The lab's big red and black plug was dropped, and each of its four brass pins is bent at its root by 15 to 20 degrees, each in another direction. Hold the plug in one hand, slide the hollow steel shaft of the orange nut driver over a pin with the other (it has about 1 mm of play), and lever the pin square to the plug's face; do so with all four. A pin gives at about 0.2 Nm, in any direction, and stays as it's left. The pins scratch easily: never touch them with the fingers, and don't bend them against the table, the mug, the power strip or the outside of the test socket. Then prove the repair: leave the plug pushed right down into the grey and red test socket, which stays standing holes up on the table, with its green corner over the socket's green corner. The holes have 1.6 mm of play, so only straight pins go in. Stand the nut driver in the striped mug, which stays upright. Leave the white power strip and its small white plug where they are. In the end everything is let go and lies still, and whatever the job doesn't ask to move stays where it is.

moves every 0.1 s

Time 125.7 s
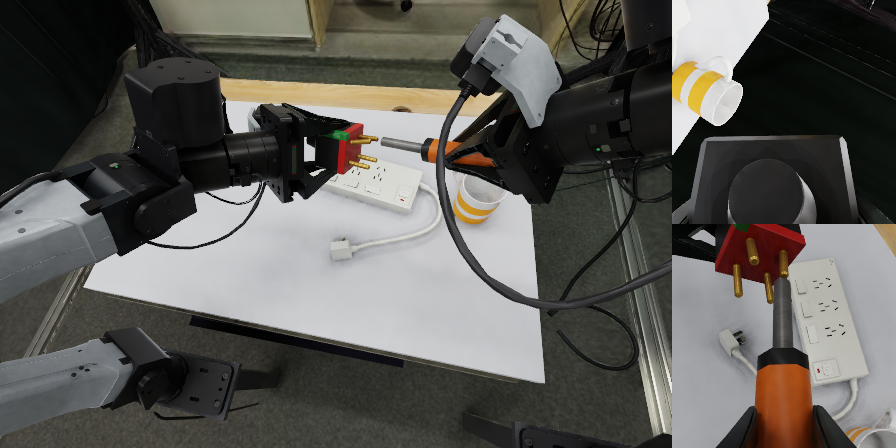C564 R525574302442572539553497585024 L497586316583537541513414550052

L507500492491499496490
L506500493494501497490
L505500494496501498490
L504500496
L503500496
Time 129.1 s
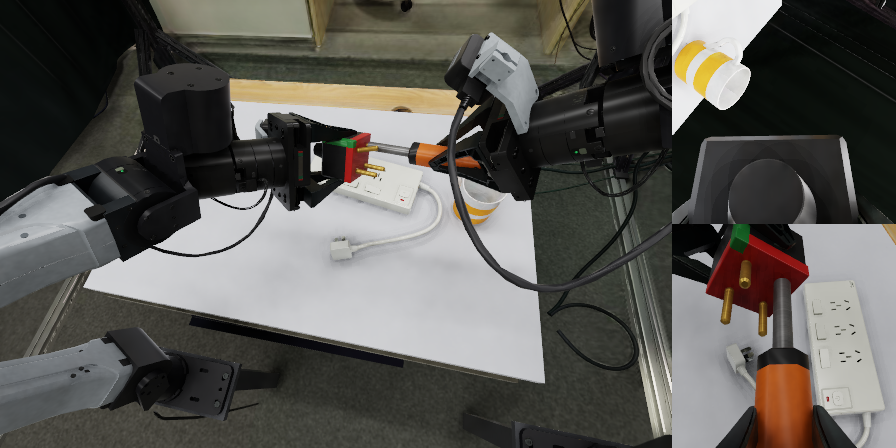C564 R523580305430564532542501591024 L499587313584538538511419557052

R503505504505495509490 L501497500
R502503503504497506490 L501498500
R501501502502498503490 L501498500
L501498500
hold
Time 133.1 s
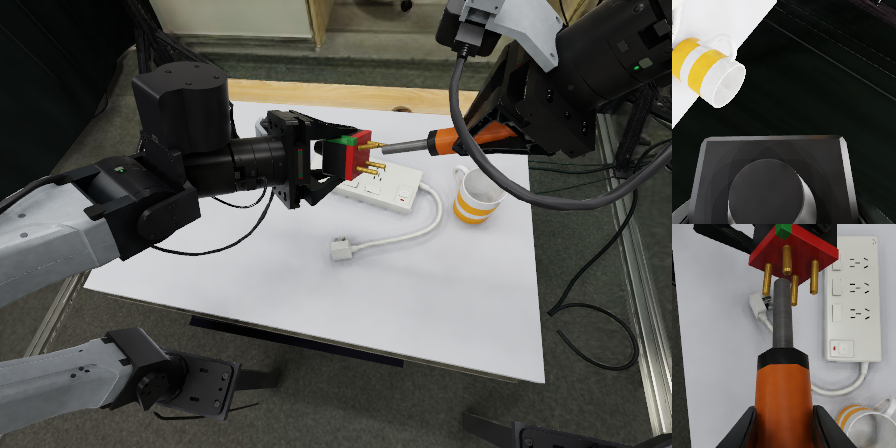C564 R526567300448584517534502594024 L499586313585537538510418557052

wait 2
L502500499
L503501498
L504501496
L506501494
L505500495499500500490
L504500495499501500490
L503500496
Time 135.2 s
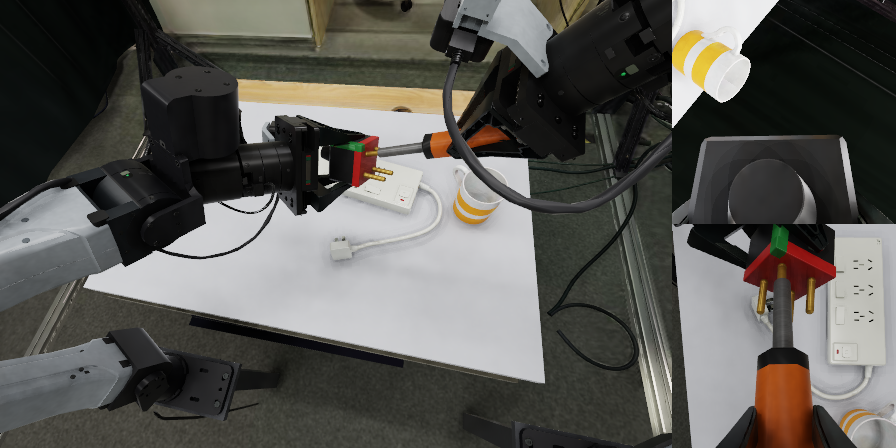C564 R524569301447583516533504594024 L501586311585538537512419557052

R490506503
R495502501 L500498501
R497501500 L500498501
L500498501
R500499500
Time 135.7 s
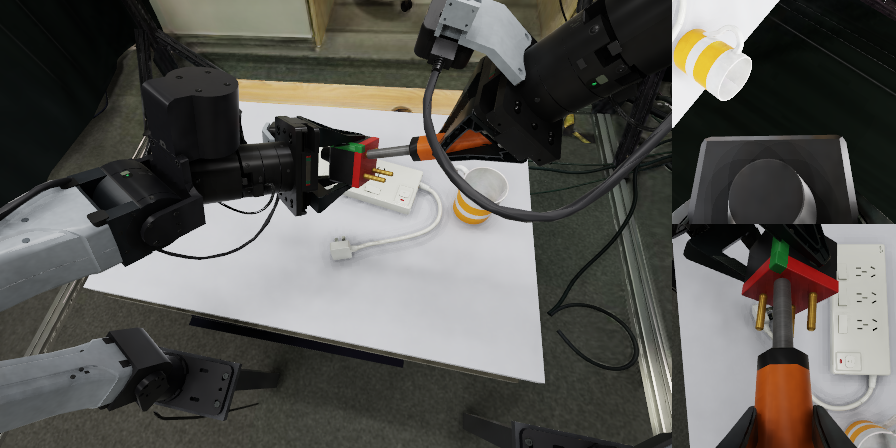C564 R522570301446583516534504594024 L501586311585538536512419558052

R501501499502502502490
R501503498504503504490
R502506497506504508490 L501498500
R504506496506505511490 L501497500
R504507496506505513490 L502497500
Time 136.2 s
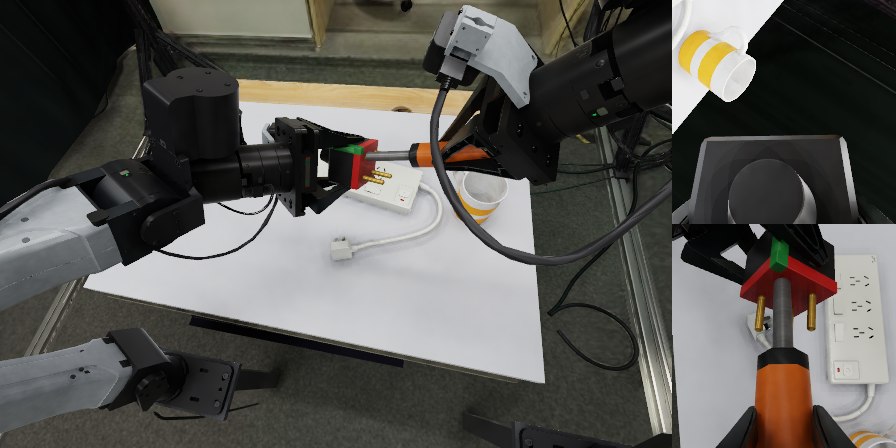C564 R522572300441577523537501593024 L501587311585539536513419558052

R502507496506505514490 L501496501
R502507497506505513490 L501496502
R501507498506504512490 L501496502
R501505499505504511490 L501496502
R501505499504503511490 L501496502
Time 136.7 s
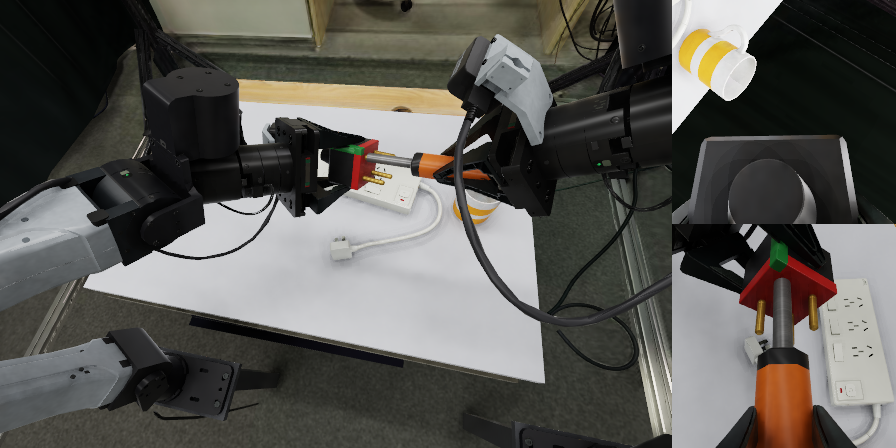C564 R523576298432566531541499591024 L501587311585539536513419557052

R501506499505503511490 L501497502
R501505499504503510490 L500497502
R500503499503502507490 L500498501
R500502500501501504490
hold
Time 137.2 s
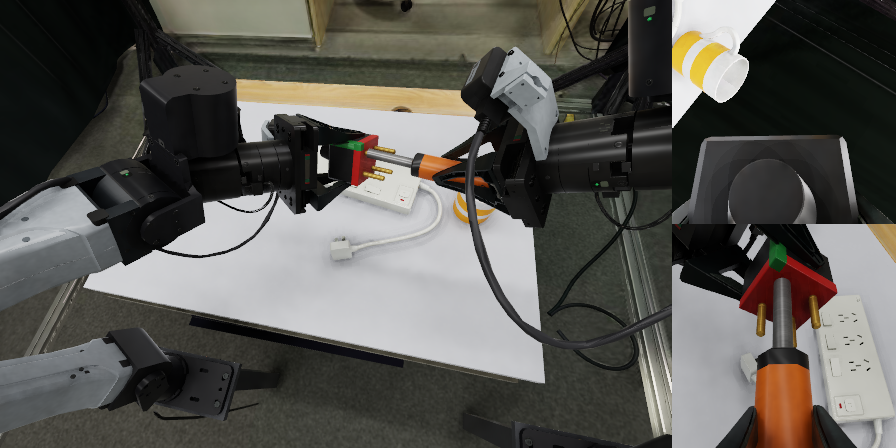C564 R523577299428559536544499590024 L501586312585537537512418556052

R501502499
R501503498 L500501498
R501503498 L500502498
R501503498 L500502498
R501502498 L501502498
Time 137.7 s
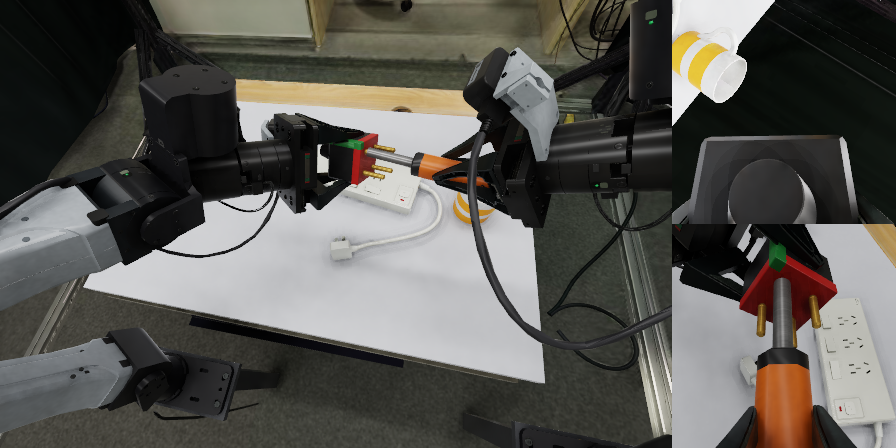C564 R523577299427557536544499590024 L501586312585537537511418556052

R501502498 L501502498
R501502498 L500502498
R501502498 L500501498
R500501498 L500502498
R500501498 L500502498
R499498498497500495490 L500501498
R499494498494499491490 L500501498
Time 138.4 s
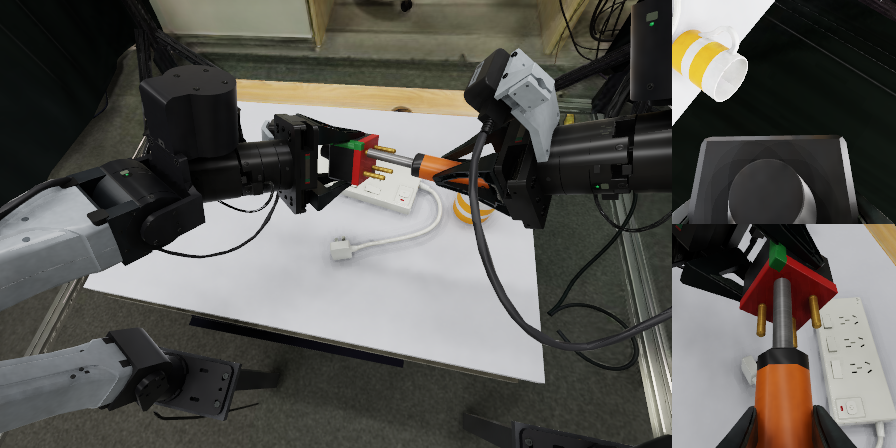C564 R523577298427559535544500590024 L501586311585537536511419557052

R500494500495500491490
R500496501498500492490 L499501501
R502498500501500495490 L499502501
R503498501501499496490 L499502501
R505498500501500496490 L498502502
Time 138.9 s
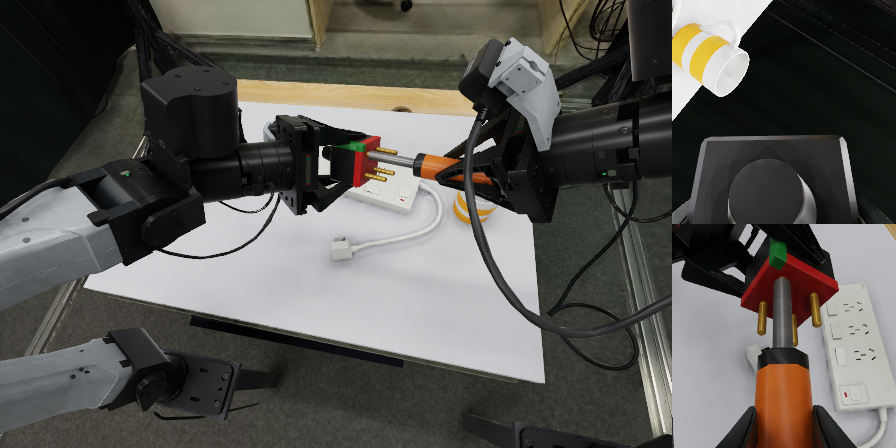C564 R523575298430563533544502590024 L502586311586537535511419557052

R507497499501500496490 L498501502
R511497498501500497490 L498501503
R514496496501500497490 L498501503
R517494494 L498501503
R517494493501500497490 L498500503
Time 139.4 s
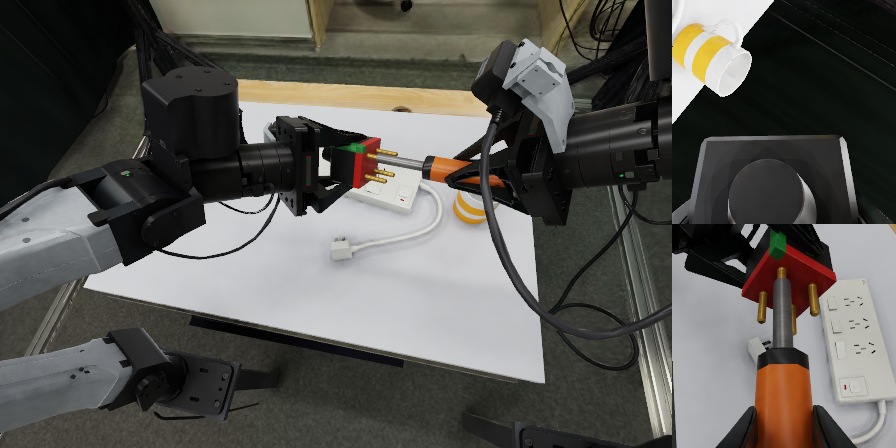C564 R525575297430564532543502590024 L502586311586538535512419557052

R516494494501500497490 L499500503
R511495496502500497490
R510495496502500497490
R510494496502500497490
R511492496503500498490
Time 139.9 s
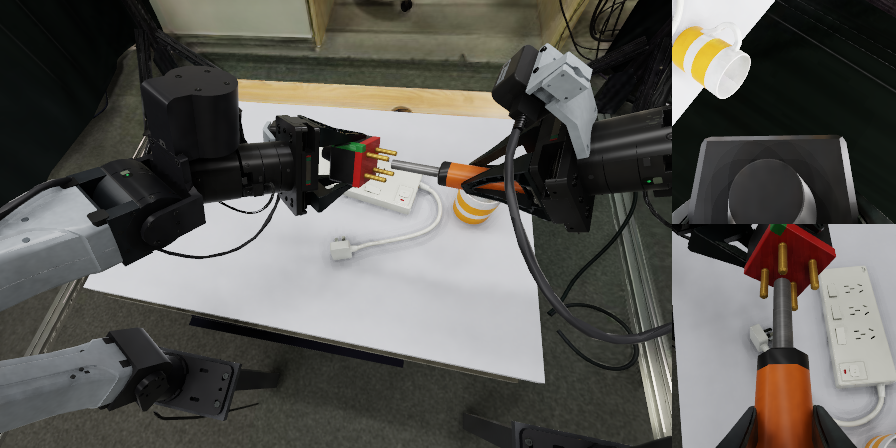C564 R529576295431565531543503590024 L502586311585538536512419557052

R511491496503500499490
R508490497504499499490
R504491497503499499490
R501492498503498500490
R501491499503498500490
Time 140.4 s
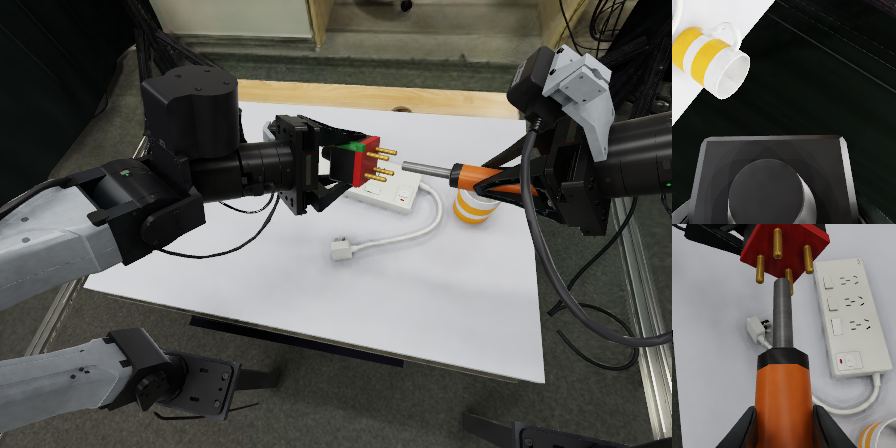C564 R532575294432566532545503590024 L502586311585538536512419557052

R500490499504498500490
R500491499503499500490
R500490500503499500490
R500491500503499501490
R500494500
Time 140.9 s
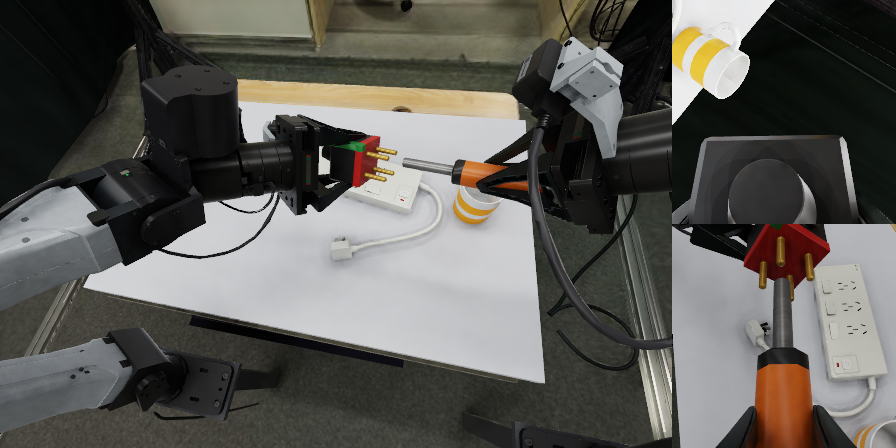C564 R532573294432565532543500590024 L502586311585537536512419557052

hold
hold
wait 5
R509501499500499497490 L486503505502499503490
R518500497500498494490 L472506510503499506490
R525500495500497492490 L461509513504500508490
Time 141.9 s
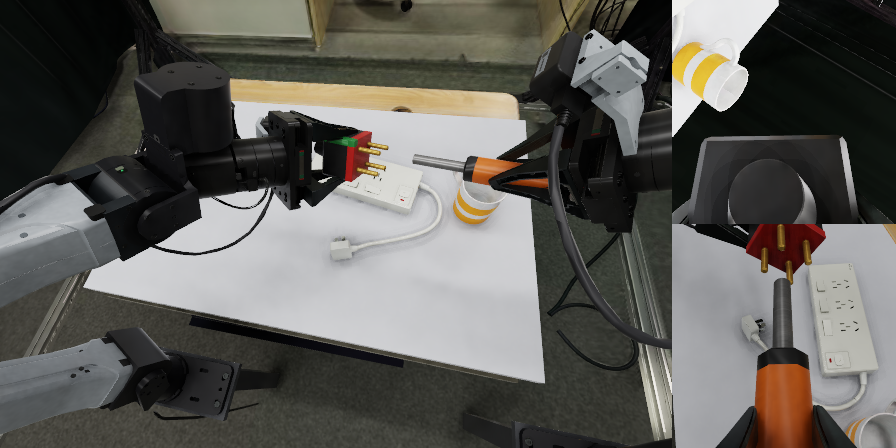C564 R535572294432566534543498590024 L499586313584538538512418556052

R521506498500494487490 L456511508506502514490
R516515502498492482490 L458512499508504519490
R512521506498491478490 L460513495509506524490
R513523509498491475490 L460514494510506526490
R512523508499491474490 L457517496510505527490
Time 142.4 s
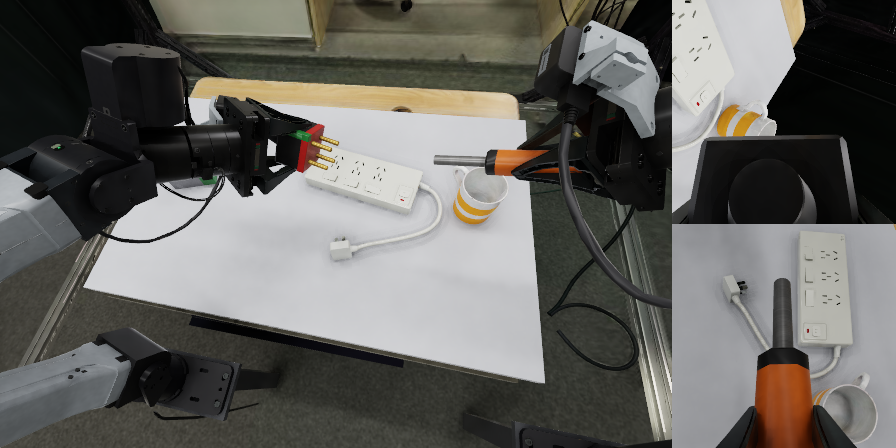C564 R541573297443577531534488593024 L482588320573550546530416544052

R513522509499491474490 L455520496509503528490
R514522509499492473490 L453521496509503529490
R515522510499492473490 L453519497510503529490
R515522510499492473490 L453517498510503529490
R516522510498492473490 L453516498510502528490
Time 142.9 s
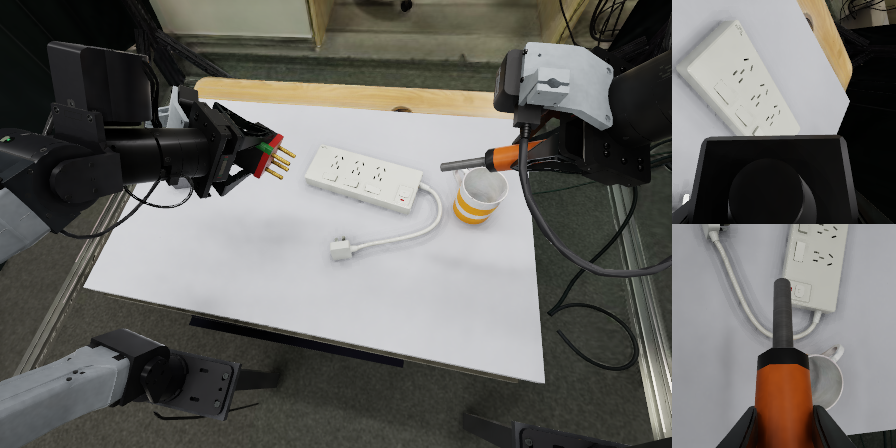C564 R543577302461588528520478596024 L467593322557563553554423533052

R517522510498492472490 L454516498510502528490
R517521510499492472490 L453515499510502528490
R518520509499492472490 L453518498510502529490
R518519510499492472490 L452522498509502529490
R518518511499492472490 L453525496508502529490
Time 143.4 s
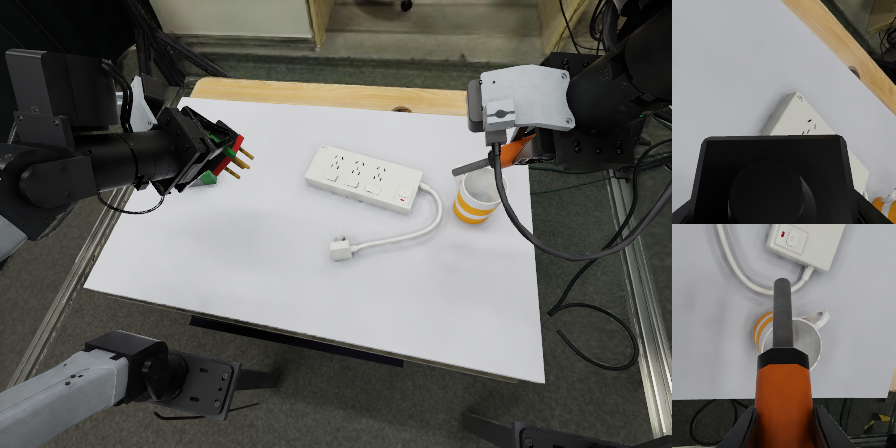C564 R547582308485595527501473596024 L449595326534567565578440520052

R518519511499492471490 L453523498508501529490
R518518511499492471490 L454520500509501529490
R519517511500492471490 L455517502510502529490
R519516512500492471490 L454515504511502528490
R519515513500491471490 L455514504512502528490
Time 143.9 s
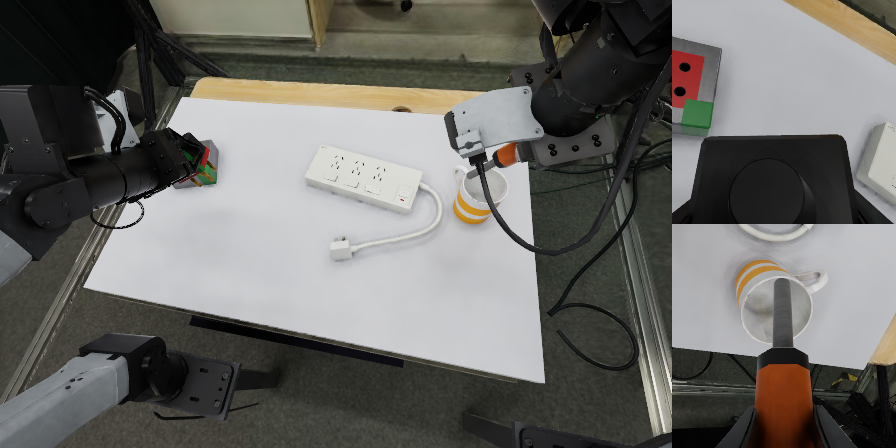C564 R550587312508596528483474595024 L432601327513566574593466515052

R518514515501492471490 L457512505512502527490
R516512515501492473490 L462510505511502526490
R515509512501494477490 L470506505509502521490
R513506507501496483490 L478509503508502516490
R510504504500498487490 L484512501506501512490
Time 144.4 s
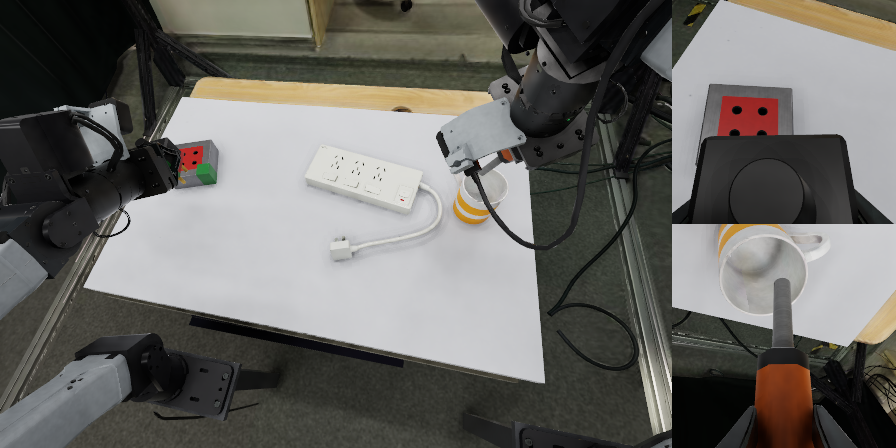C564 R553590316524592531471476593024 L420604330499559581599487511052

R508505501499499490490 L488515499504501510490
R507506499498499491490 L490514499503500508490
R506506499498499491490 L491512500503500506490
R506506499498500492490 L491513499502500505490
R505507498498500493490 L491515498501499505490
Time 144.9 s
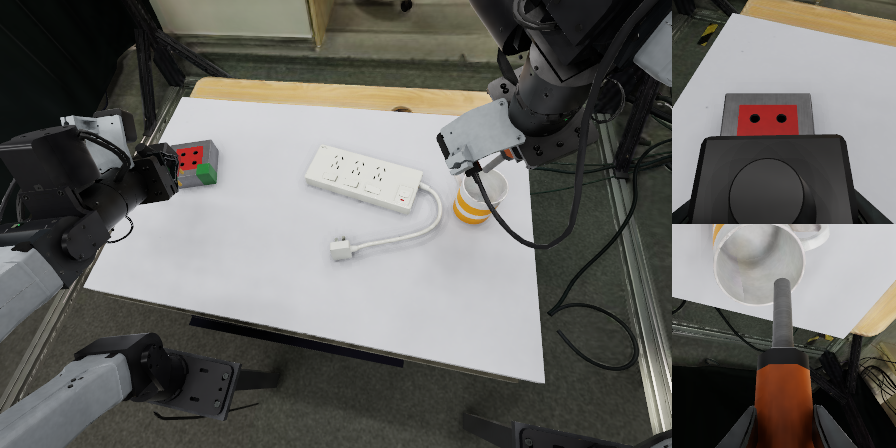C564 R554590317528590533468477592024 L416608331495554584599495509052

R505506498498500495490 L492516497500500505490
R504504498498500497490 L494515497500500504490
R502502498 L494512496
R501502498 L496510496
R501501498 L497509495
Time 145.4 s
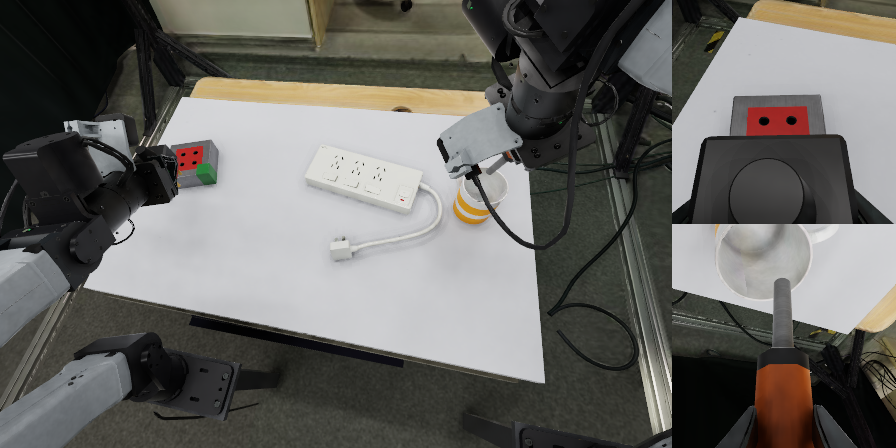C564 R555591317531589532468479592024 L415609331493552585600498509052

L498510495
L498511494
L498512494
L498510494
L499506497
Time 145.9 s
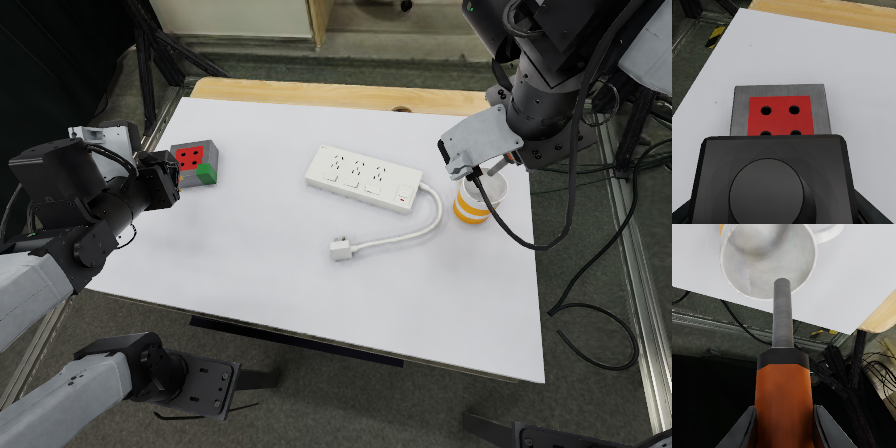C564 R555591317532590531467479592024 L415612330493554584600499509052

L499501499
hold
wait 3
R501509500 L500500514
R502518500 L499499528
R501526500501501500490 L498498541
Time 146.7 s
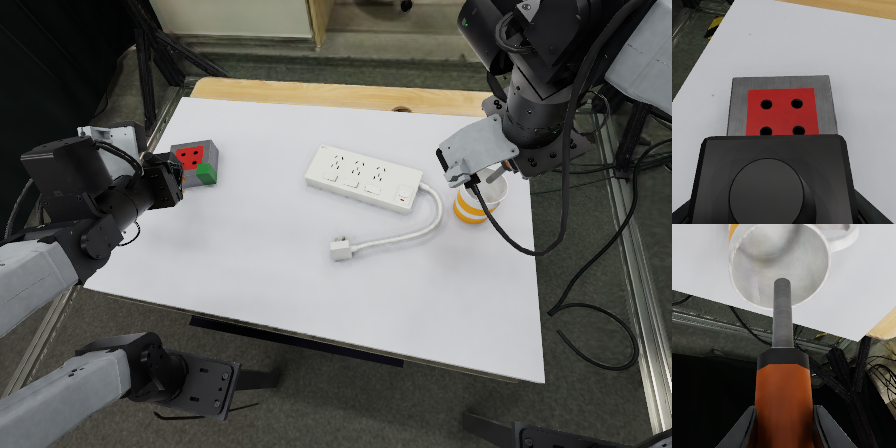C564 R555596316533590528467483593024 L414616333493558581600499510052

R499525503503501501490 L497488549504500500490
R497521507505501502490 L497481553507499501490
R496518510507501503490 L498482550507499501490
R496511509507501503490 L499486537506499500490
R495512509506501503490 L501494524505500500490
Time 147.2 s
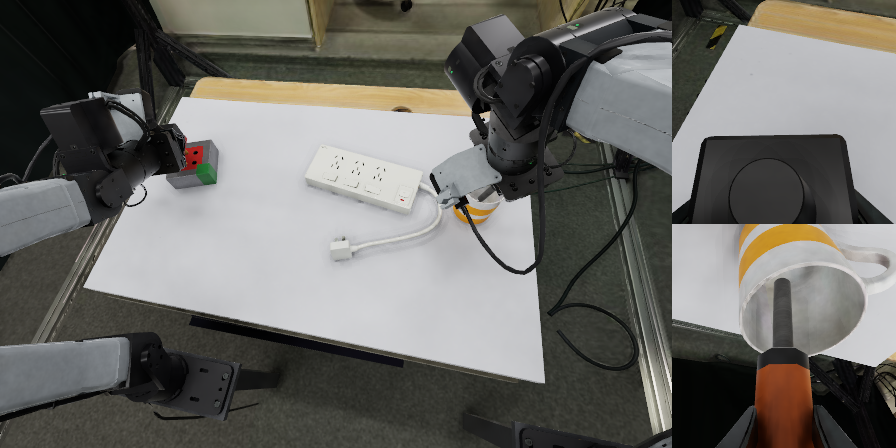C564 R555607316533590527467484593024 L412615348491556582599500511052

R495511509506501502490 L502499516504500500490
R495513507505501502490 L503503513
R497510506504501502490 L503501511
R497509506503501502490 L503500508
R497509505503501501490 L503500507
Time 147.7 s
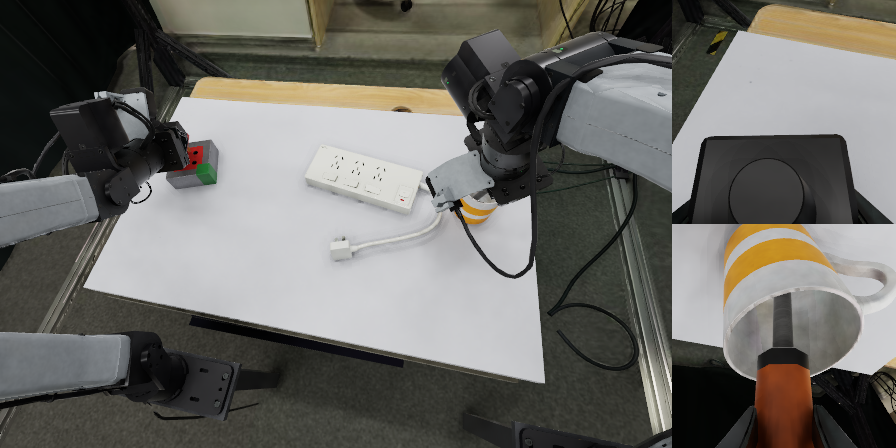C564 R554611317532590530467481592024 L411616351491554584599500511052

R497511504 L504503505
R497513503 L504506504
R497512503 L504507502
R497511503 L504509501
R497510503 L504509501
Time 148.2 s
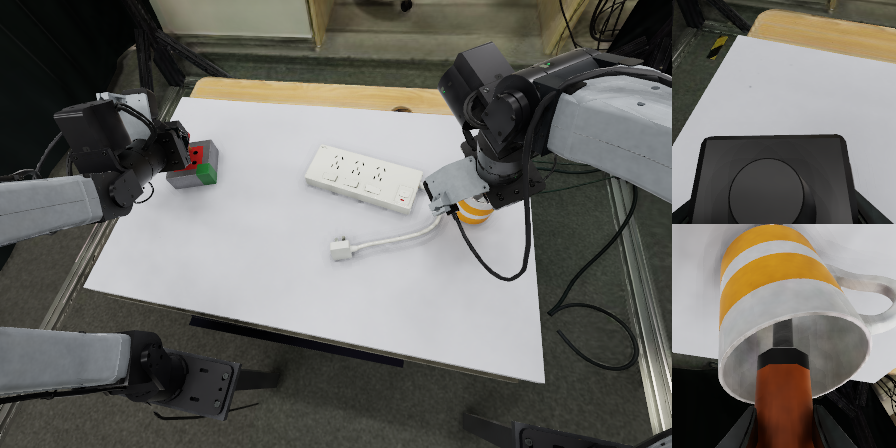C564 R554615318532590530467481592024 L411617352491553584599500511052

R497507503 L504507501
R497505502 L504505501
R497503502 L504503501
R498503501 L504503501
R498503501 L504504501
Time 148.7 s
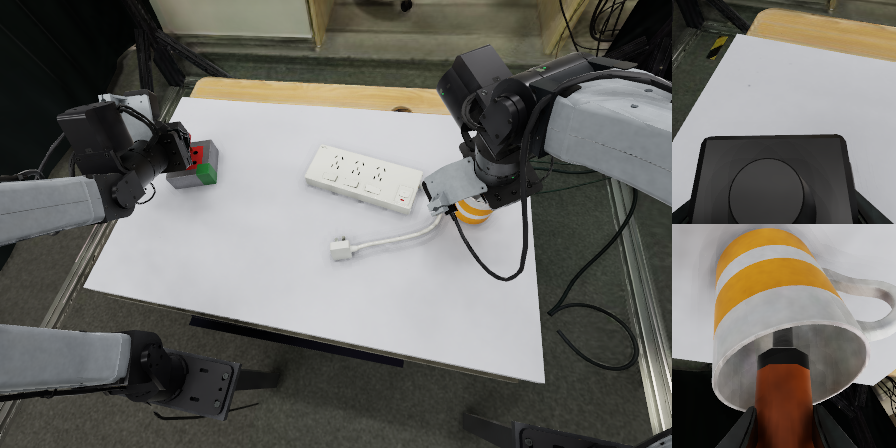C564 R554616318532590530467480592024 L412618352491552585599500511052

R498503501 L503504501
R498503500 L502503500
R499502500
hold
hold
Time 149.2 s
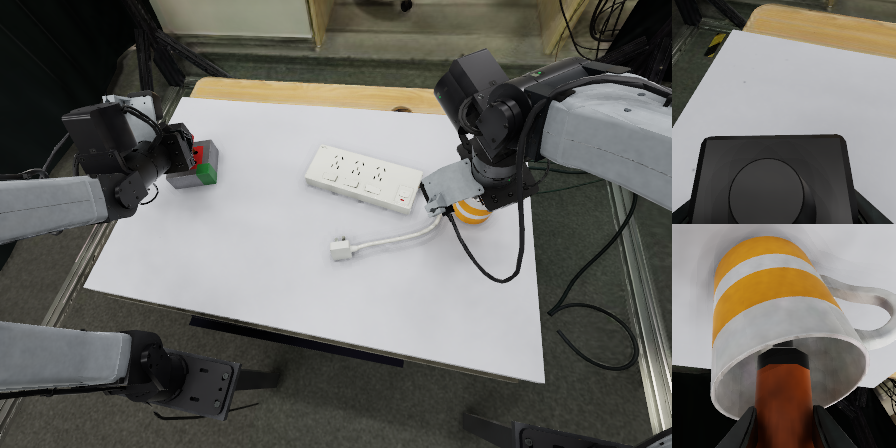C564 R553617318531590531468479592024 L412619353491553584599500511052

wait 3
L500502499
L500505497499500500490
L500506497
L500506499
L500506502
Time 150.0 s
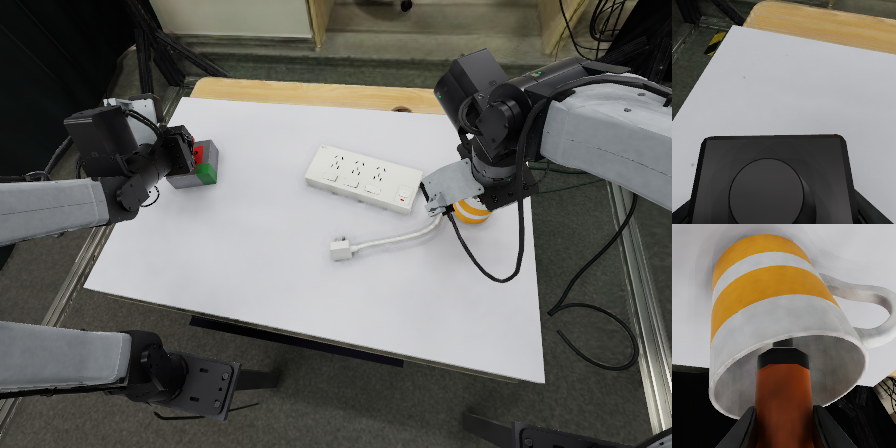C564 R553616319532590531468479592024 L412620352491553584599500511052

L500506502
L500505501
L499503500
hold
hold
L499505499
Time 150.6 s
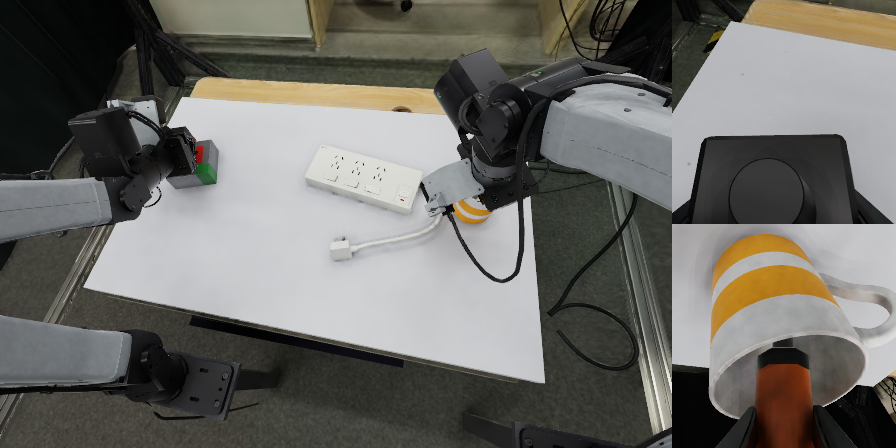C564 R553616319532590531468479592024 L413621352491554584599500511052

L499509498
L499512499
L499512500
L499511500
L499509500
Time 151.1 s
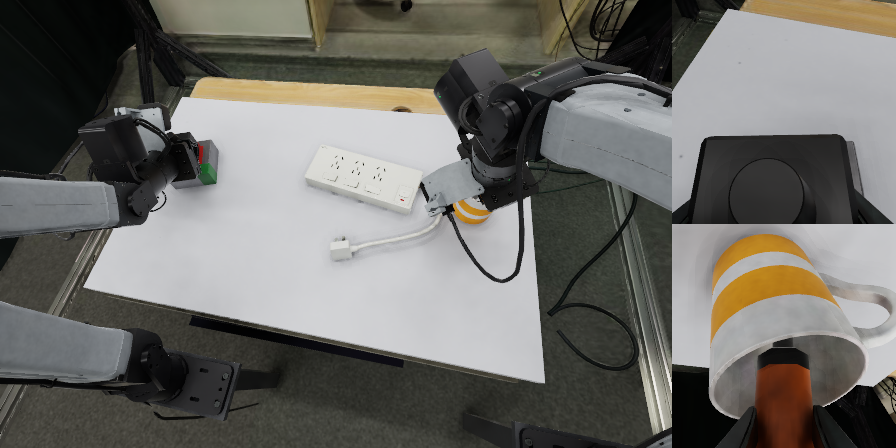C564 R553616319532590531468479592024 L413625352491554584599500511052

L499508501
L499509501
L499506501
L499505500
L499505499
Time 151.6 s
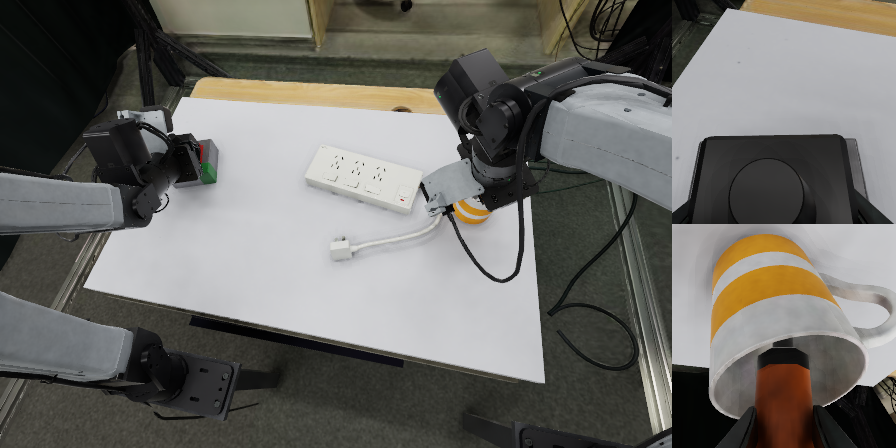C564 R553616319532590531468479592024 L413626353491553584599500511052

L499505499
L499505499
L499505499
L500505498
L501505498
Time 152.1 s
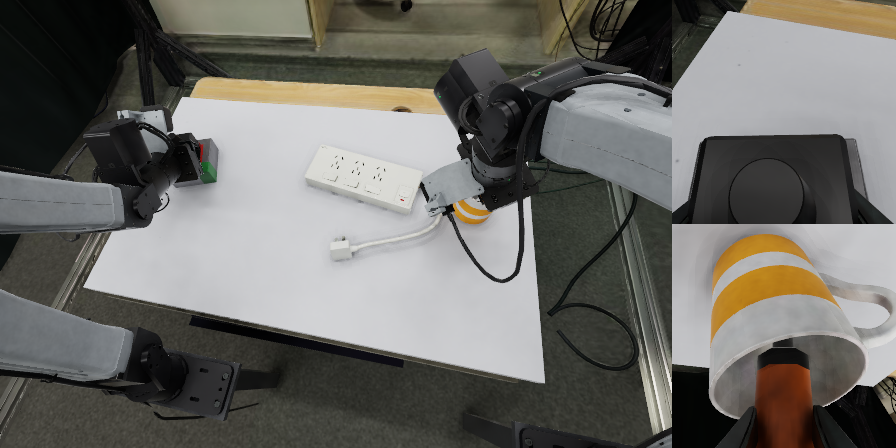C564 R553616319532590531468479592024 L412626353491552585599500511052

L501505497
L500505497
L500505497
L501505497
L501505497
R500500500500500500517 L500503498498500500529
R500500500500500500517 L499501499499500500529
R500500500500500500515 L500501500500500500525
L500497500
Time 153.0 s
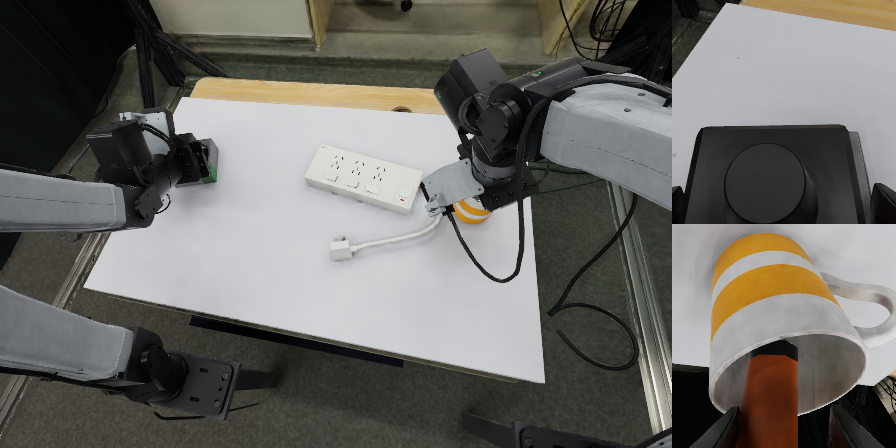C564 R554616319532589531468479592039 L412628353491554584599500511079

R496485496 L502485490
R492470492 L502473480
R488455489 L503461471
R485444489 L503454470
R487442485 L504460467
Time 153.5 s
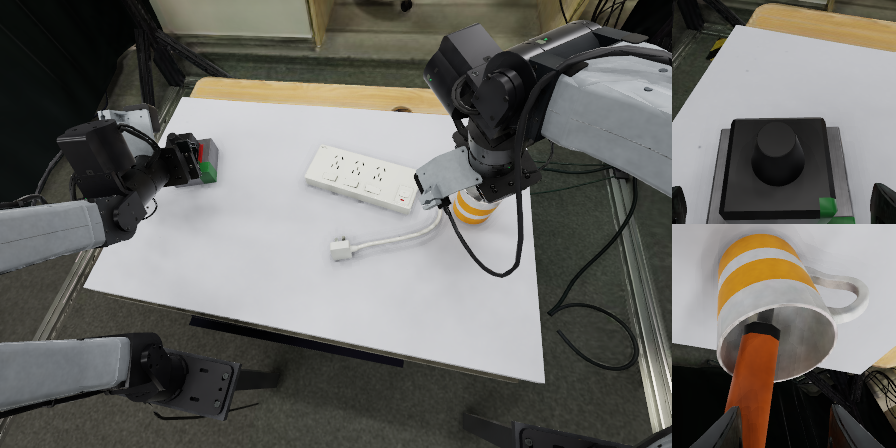C564 R549606317532590531466480592039 L413616345491550586599500511079

R490442481 L504470464497500500500
R496458483 L503486472495500499500
R501474486 L502497482494500499500
R504487489 L501506489494500499500
R502489494 L501503493497500500500
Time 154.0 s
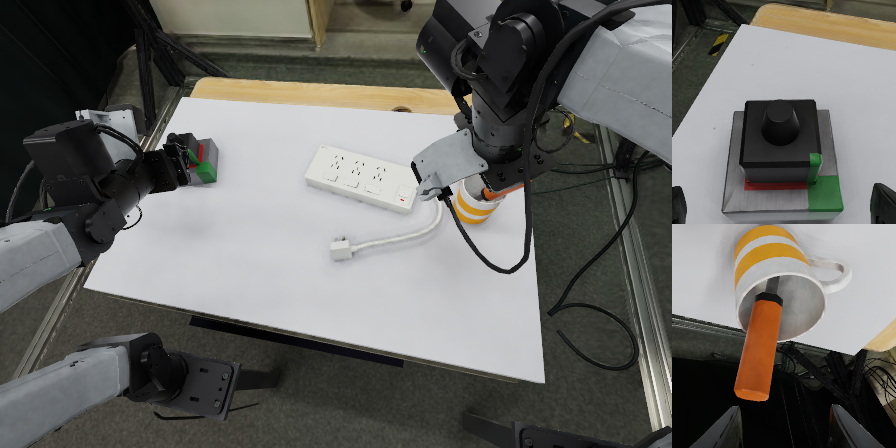C564 R547596313533590529467482593039 L414612338491552585599500511079

R500489497 L500498497
R499489499503501502500 L500495498
R499491500503500502500 L500495498
R499493500 L500495499
R498497501 L500495500
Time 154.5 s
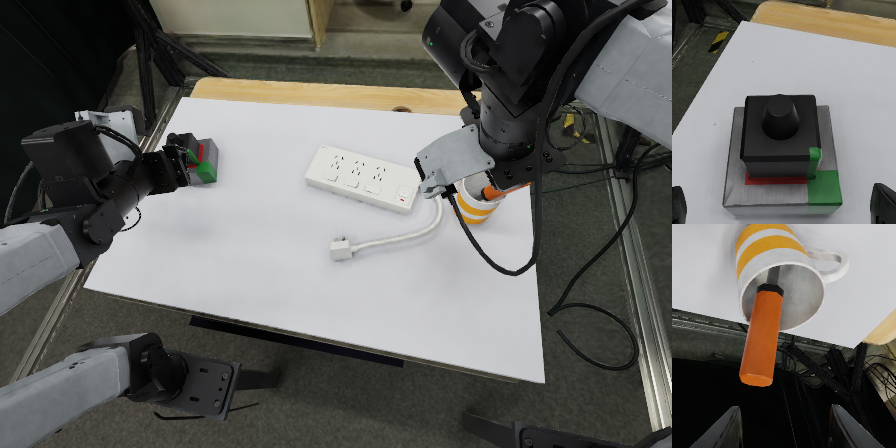C564 R548594312532590531468480593039 L414611337491553584599500511079

R498500501 L500498500
R499502501
R499502501
R500502501
R500502501
R500502501
R500502501
R500502501
R500502501
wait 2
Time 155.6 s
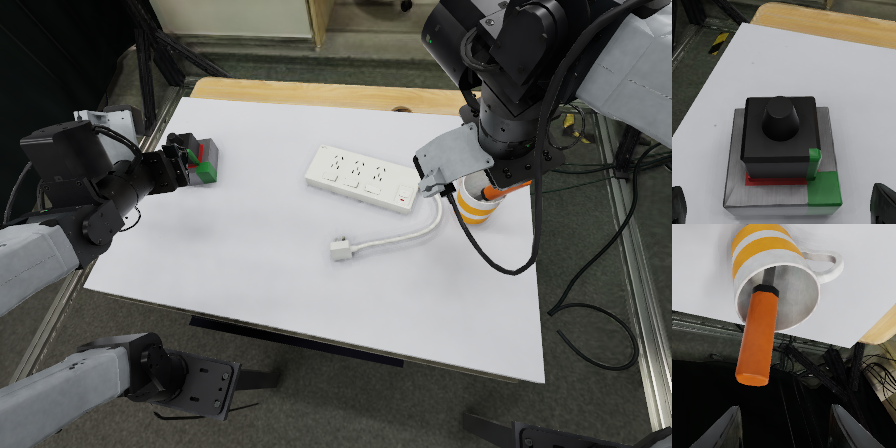C564 R547593313532589532468478592039 L414611337491552585599500511079

hold
hold
hold
hold
hold
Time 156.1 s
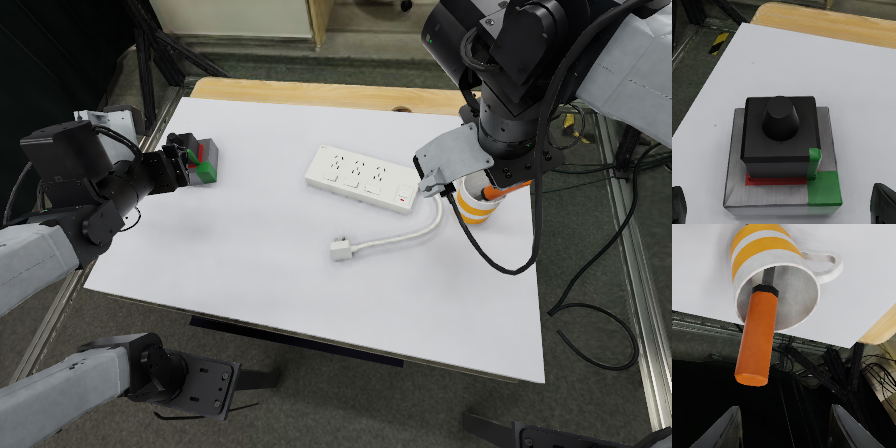C564 R547593313531589532468478592039 L414611337491552585599500511079

hold
hold
hold
hold
hold
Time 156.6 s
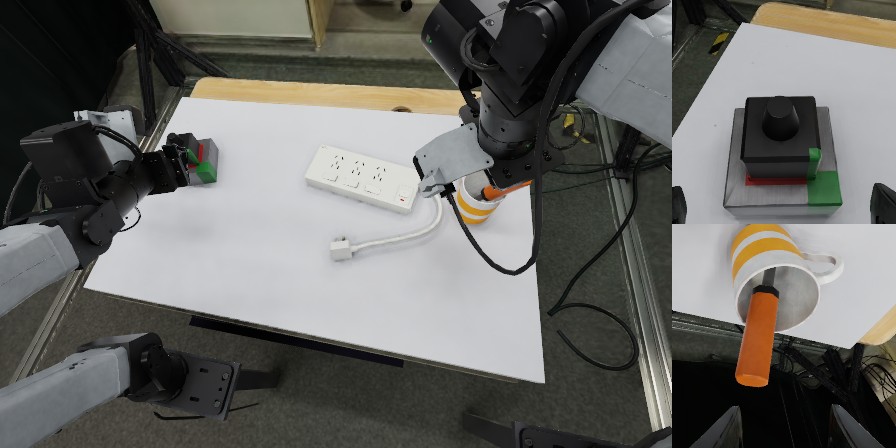C564 R547593313531589532468479592039 L414611337491552585599500511079

done
